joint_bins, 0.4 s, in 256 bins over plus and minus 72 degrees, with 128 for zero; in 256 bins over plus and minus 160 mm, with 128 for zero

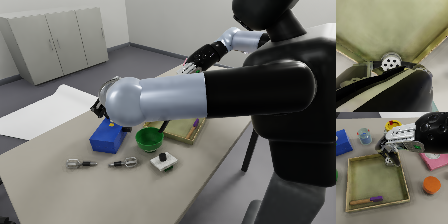R joints -104 -32 97 -77 7 25 31, 395 -8 20, 0 0 -100, 65 76 0, 38, tips 1 19 144, -8 74 134, -10 40 76, -28 43 76, -45 48 72. L joints -89 54 -78 -67 25 54 -21, 478 225 69, 4 -10 -99, 90 44 0, 48, tips -21 7 142, -11 69 129, 0 49 79, 16 48 69, 34 54 70. Camera -32 591 496, 49 -67 -56, -81 -59 0

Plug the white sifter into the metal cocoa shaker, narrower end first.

126 126 127 126 127 128 130 0 128 128 128 128 128 128 128 128 128 128 128 128 128 128 128 126 130 127 126 129 129 127 148 128 128 128 128 128 128 128 128 128 128 128 128 128 128 128
